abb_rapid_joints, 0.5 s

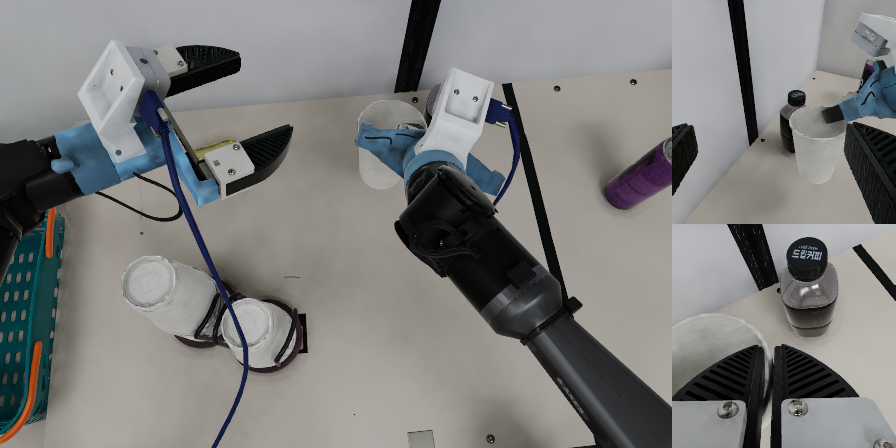R joints 27 95 -81 -38 50 73, 448 -179 195, 69 -16 -70, -39 -90 -18, 6. L joints -12 101 -89 -80 54 89, 450 15 307, 43 -87 -23, -90 -44 1, 95. Camera 166 -40 720, 32 -3 -95, -11 -99 -1
T_ROB_R: MoveAbsJ [27.5,95.1,-80.9,-38.1,49.6,72.6], vmax, fine, tool0;
T_ROB_R: g_MoveTo 5.8;
T_ROB_L: MoveAbsJ [-11.7,101.4,-89.2,-79.6,53.6,89.3], vmax, fine, tool0;
T_ROB_L: g_MoveTo 94.6;

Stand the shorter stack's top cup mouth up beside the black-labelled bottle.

T_ROB_R: MoveAbsJ [29.0,100.0,-80.2,-44.4,49.7,82.8], vmax, fine, tool0;
T_ROB_R: g_MoveTo 0.0;
T_ROB_L: MoveAbsJ [-11.2,102.1,-90.2,-78.8,53.6,88.4], vmax, fine, tool0;
T_ROB_L: g_MoveTo 95.2;
